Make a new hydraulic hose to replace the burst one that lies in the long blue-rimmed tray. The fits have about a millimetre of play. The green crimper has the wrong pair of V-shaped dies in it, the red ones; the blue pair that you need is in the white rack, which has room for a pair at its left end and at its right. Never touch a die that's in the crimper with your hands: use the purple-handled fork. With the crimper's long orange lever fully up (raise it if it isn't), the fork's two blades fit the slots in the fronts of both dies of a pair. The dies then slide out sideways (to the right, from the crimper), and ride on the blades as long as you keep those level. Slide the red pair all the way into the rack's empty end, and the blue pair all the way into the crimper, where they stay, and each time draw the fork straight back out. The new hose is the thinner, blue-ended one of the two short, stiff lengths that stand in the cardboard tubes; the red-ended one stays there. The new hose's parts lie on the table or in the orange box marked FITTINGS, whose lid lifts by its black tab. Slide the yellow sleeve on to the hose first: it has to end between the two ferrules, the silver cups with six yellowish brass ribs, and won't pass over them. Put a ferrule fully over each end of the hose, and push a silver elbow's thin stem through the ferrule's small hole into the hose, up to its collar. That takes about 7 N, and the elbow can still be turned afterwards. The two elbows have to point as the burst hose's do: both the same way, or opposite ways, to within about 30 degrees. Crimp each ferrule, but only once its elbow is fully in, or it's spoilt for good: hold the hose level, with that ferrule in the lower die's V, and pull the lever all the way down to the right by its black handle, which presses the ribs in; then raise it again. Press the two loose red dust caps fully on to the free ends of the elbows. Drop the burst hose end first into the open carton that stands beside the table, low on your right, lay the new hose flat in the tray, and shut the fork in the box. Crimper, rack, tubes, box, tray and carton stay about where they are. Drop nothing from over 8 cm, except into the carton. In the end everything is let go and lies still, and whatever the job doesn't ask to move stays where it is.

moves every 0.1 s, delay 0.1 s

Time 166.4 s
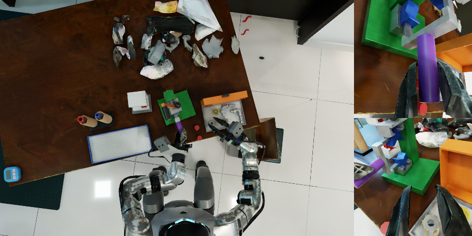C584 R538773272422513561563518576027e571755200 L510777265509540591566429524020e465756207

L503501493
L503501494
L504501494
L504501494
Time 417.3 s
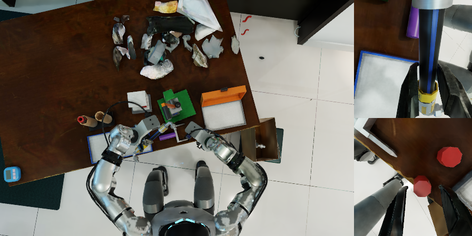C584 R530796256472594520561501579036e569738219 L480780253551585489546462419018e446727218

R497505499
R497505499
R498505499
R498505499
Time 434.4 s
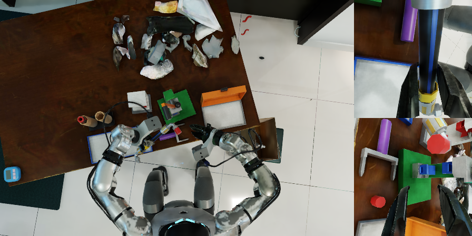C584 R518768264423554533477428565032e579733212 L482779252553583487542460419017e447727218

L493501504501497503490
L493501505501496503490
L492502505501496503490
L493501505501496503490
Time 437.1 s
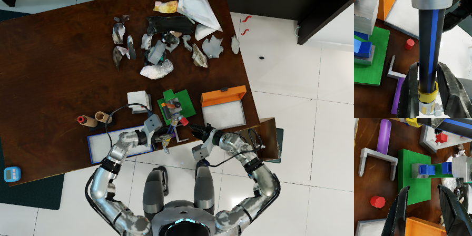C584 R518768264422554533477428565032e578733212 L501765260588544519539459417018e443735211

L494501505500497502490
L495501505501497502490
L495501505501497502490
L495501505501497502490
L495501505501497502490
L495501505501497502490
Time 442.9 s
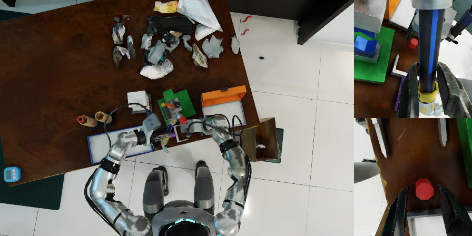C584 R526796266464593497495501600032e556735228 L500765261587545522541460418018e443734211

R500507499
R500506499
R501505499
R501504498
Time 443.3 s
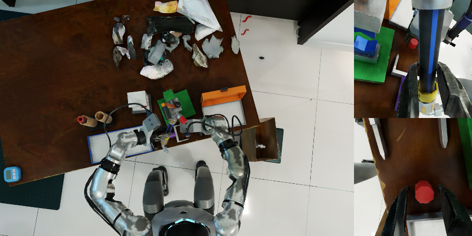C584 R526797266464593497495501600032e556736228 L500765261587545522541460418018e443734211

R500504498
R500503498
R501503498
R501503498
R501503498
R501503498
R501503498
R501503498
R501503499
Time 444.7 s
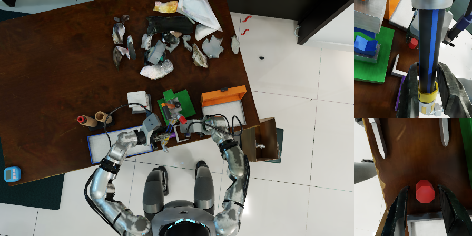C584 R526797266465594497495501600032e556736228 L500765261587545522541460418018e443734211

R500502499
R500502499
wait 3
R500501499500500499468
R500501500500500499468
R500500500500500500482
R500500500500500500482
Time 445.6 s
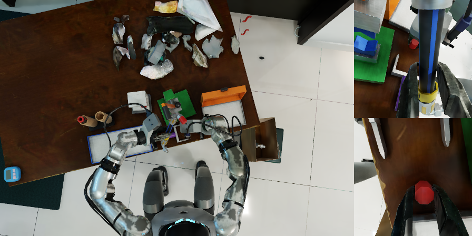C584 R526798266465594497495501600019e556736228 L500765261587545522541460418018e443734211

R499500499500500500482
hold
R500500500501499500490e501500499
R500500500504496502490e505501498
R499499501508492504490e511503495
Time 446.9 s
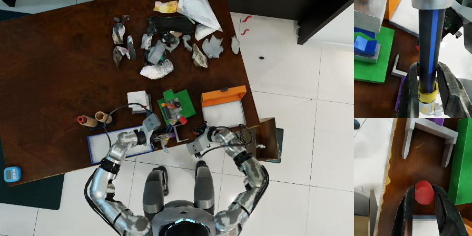C584 R523790261444581517460455579019e572737217 L500765261587545522541460418018e443734211

R479463467520475514490e519494482
R482467468517478512490e515493485
R486474472513483509490e511494488
R490482481508489506490e507496492
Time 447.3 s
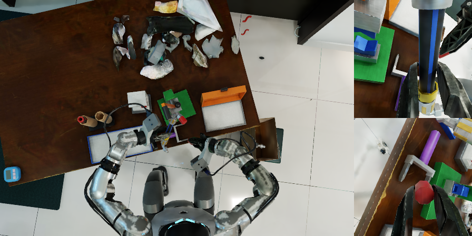C584 R517779250427567516448432552019e579735211 L500765261587545522541460418018e443734211

R494489490504494503490e503499496
R497494497502498502490
R499496499
R500497499
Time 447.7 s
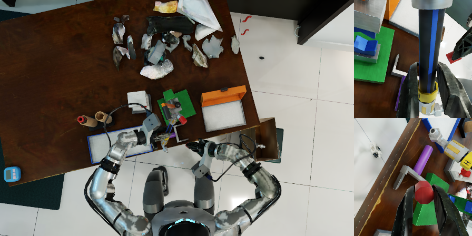C584 R516777248425565514447429547019e580734210 L500765261587545522541460418018e443734211

R499497500
R500498500
R500498500
R500498500
R500498500
R500498500
R500498500
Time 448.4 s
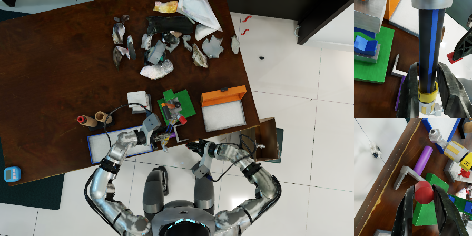C584 R516777247425565514447429547019e580735210 L500765261587545522541460418018e443734211

R499498500
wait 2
R497500499499500503490e499502499
R490502495497502508490e498509498
R481505491495504515490e496518495
R473507488493508521490e494526490
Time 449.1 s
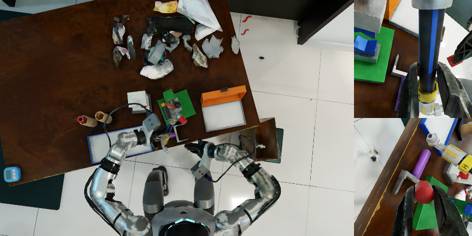C584 R512778245420558513455426550019e579738208 L500765261587545522541460418018e443734211

R469505487492511526490e491531486
R470503488491516530490e489534479
R474500489490520531490e487535473
R481499492489523531490e486533469
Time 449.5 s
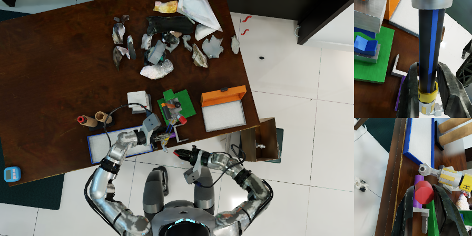C584 R502780240408533521487423563019e576748203 L500765261587545522541460418018e443734211

R488498495490525529490e485528467
R495499497491526525490e485523467
R500500497492524520490e486517469
R503500497493519515490e488512474
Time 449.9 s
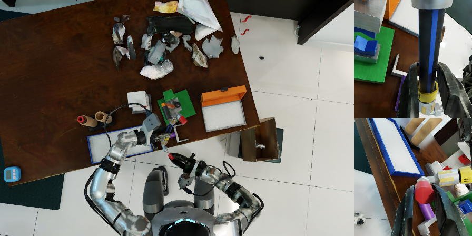C584 R498780238414504551538438568019e570758190 L500765261587545522541460418018e443734211

R502500497496512509490e492507483
R500500497498505504490e496503492
R497500496
R496500494
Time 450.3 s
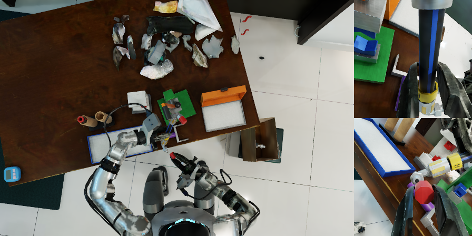C584 R500780239421499561551443565019e568760186 L500765261587545522541460418018e443734211

R496500494
R496500493
R496500494
R496499494
R495500493
R495500493
R495500493
R495500493
R496500493
R496499494
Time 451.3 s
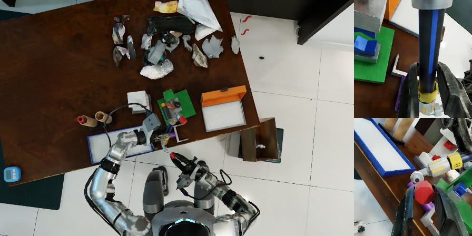C584 R499780239421500561551444565019e568760185 L500765261587545522541460418018e443734211

R497499496
R498499497
R498500497
R498500497
R498500497
R498500497
R498500497
R498499498
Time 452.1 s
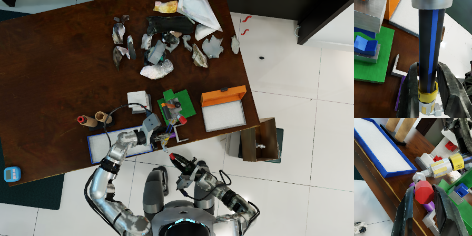C584 R499780238421500561551444565019e568761185 L500765261587545522541460418018e443734211

hold
hold
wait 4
R499501500500501500490
R498501501499502499490
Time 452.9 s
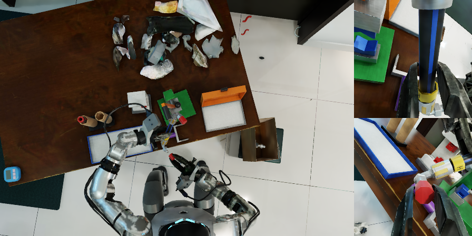C584 R499780238420499561551444566019e568761185 L500765261587545522541460418018e443734211

R497500501499503499490
R497500502499503499490
R497500502499503499490
R497500502499503498490
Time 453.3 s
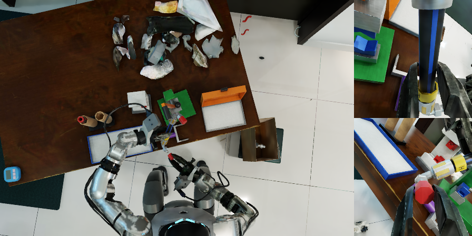C584 R497780238423501563552445565020e567761184 L500765261587545522541460418018e443734211

R497500501499503498490
R497500501499503498490
R497500501500503499490
hold
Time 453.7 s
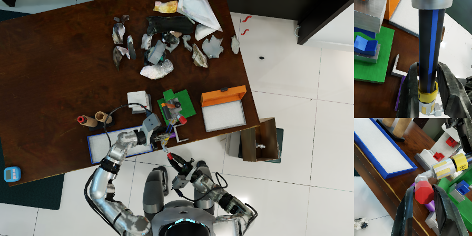C584 R497780239425504566554445564020e566762183 L500765261587545522541460418018e443734211

hold
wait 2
R499501502
R497501503
R498502503
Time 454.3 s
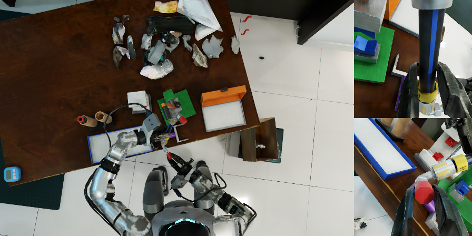C584 R496780239426503567554444563020e565762183 L500765261587545522541460418018e443734211

R498503504
R498503504
R498502504
R498502503
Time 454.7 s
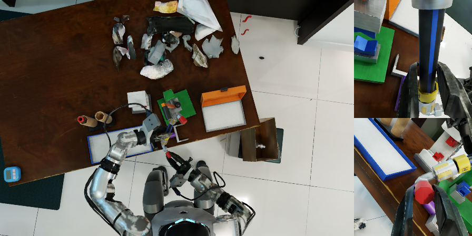C584 R495781240426503567554444563020e564763184 L500765261587545522541460418018e443734211

R498502504
R498502504
R498502503
R498502503
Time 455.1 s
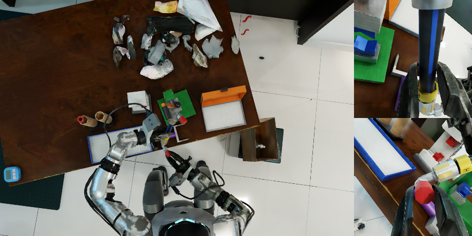C584 R495781241426503567554444563020e563763185 L500765262586545522542460418018e443734211

R498502503
R498502504
R498501504
R498501504
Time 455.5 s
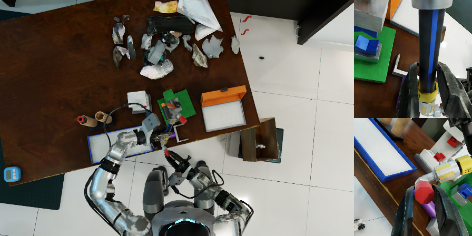C584 R494782242426503567554444563020e563763186 L500765262586546523542461418018e443734211

R498501504
R498501505
R498501505
R499501503
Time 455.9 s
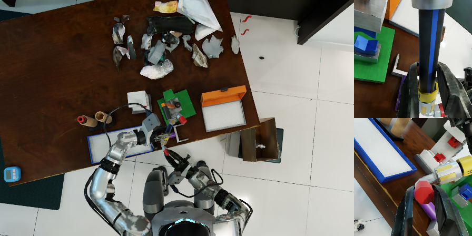C584 R493782243425503567553443563020e562764186 L500765262586545522542461418018e443734211

R500501503
R500500502
R500500502
R500500502
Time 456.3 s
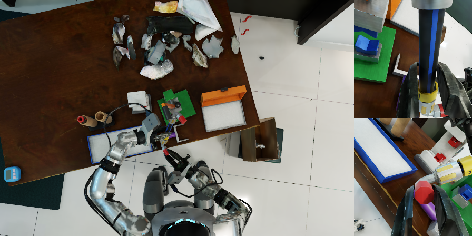C584 R493782243425503566553443563020e562764186 L500765262586546523542461418018e443734211

R500500502
R500500502
R500500502
R500500502
R500500502
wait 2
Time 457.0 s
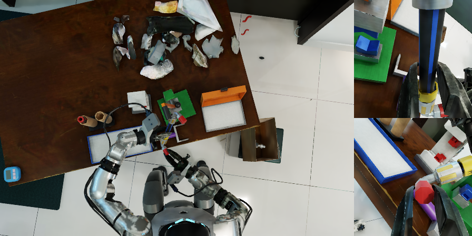C584 R493782243425504566553444563020e562764187 L500765262586545523542461418017e443734211

hold
R500500501500500500518
R500500501500500500518
R500500500500500500514
L496502506501497502490
L496502505501497501490
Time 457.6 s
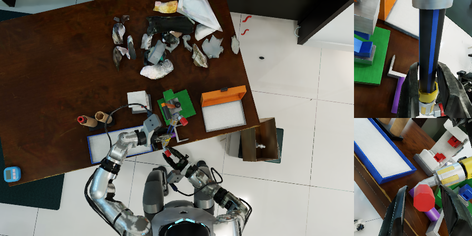C584 R493782244426504567553443563036e562764187 L501765261587544520540459418017e443734211

R501500498 L497501504
R501500498 L498500503
L498499503
L498499503
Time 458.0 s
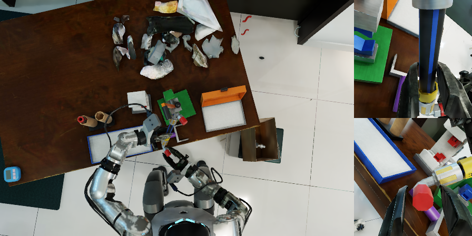C584 R493782244426504567554444563036e562764187 L500765261587545521541459418017e443735211

L498499503
L498499503
L498499503
L498499503
L498500502
L498500502
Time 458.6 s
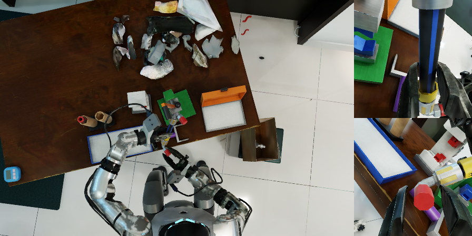C584 R493782243425503567554444563036e562764187 L500765261587545522541460418017e443734211

hold
hold
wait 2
R504500496
R509500492 L500499500
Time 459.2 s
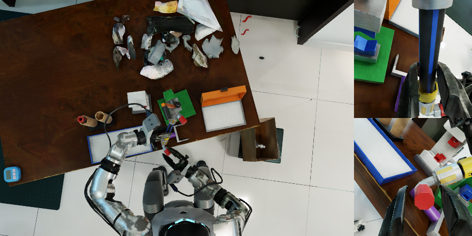C584 R493782243425504566554444563036e562764187 L500765261587545522541460418017e443734211

R511499490
R507497493
R508497494500500501500
R510498493498501500500
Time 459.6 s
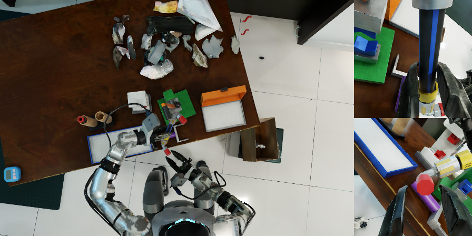C584 R496782240425504566554445564036e565762184 L500765262587545522542460418017e443734211

R512498492497501500500
R508497495496501500500 L494503498499502503490
R505498499496501500500 L489505496499503507490
R503499501496501499500 L485507495499504510490
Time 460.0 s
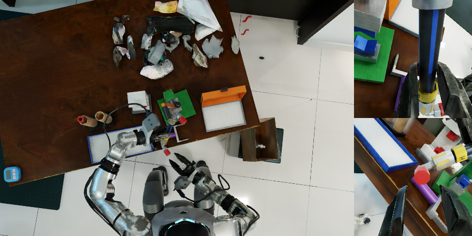C584 R500781237426507567554447565036e568761181 L498765261586547521541461418017e442734211

R504501501495501499500 L484508494499505510490
R504501500496501499500 L488506495499504508490
R503501500496501499500 L487507496499504508490
R502501501496501499500 L486507496499504509490
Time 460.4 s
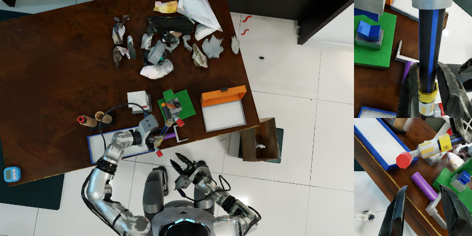C584 R501781237426510567554449567036e569760181 L494767259582554517541464416018e441731211

R502501501495501499500 L484508496499504510490
R503501501495501499500 L483508495499504510490
R503501501496501499500 L485508496499504508490
R503501501496501499500 L485508497499504508490
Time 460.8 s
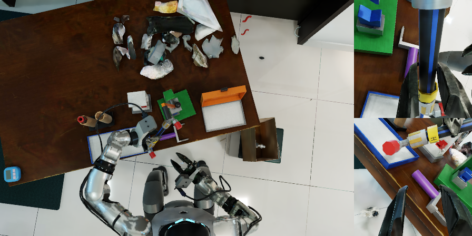C584 R501781238427514567554452569036e570759180 L489769258577563512540467414018e440728211

R503501501495501499500 L484507497499504509490
R503501501495501499500 L482507497499504510490
R503501502495501499500 L481508497499504511490
R502501501495501499500 L484508497499503509490
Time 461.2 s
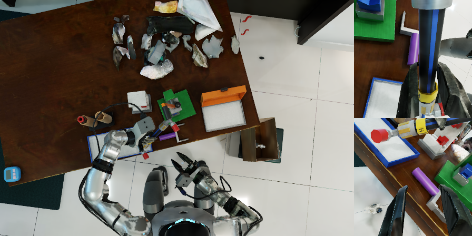C584 R502781238428519566554456571036e570759180 L484771256571571507539470413018e440727211

R502501501495501499496 L484507498499503509490
R503501502494501498500 L483507498499503509490
R504501502494501498500 L481508499499504510490
R503501502494501498500 L480509498499504511490
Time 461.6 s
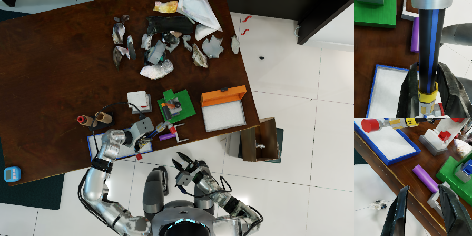C584 R503781238428523566554459573033e571759180 L480773255565576504537472411018e440725212

R502500502495501499500 L484507499500503509490
R502500502495501499500 L484507498499503509490
R503500502495501499500 L482507498499503509490
R503500502494501499500 L480507499499503510490
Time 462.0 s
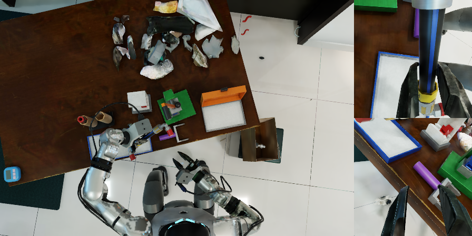C584 R503781239429529565555464576033e571758180 L474775254557583500535475410018e440724212

R503500503494501498500 L480508499499503511490
R503500503496501498500 L482507499499503509490
R503500502496501498500 L482507499499503509490
R503501502495501499500 L482507498499503510490
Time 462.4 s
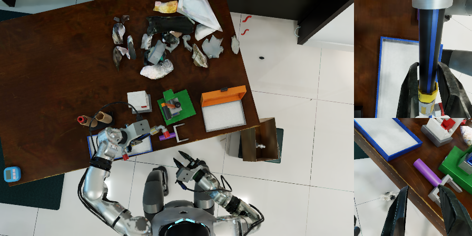C584 R504781239430534563555468577033e571758181 L470777253549587496533478408018e441723213

R503500503494501499500 L480508499499504511490
R503500503494501499500 L480508498499504511490
R503500502495501499500 L482507499499503509490
R503500502495501498500 L482507498499503509490
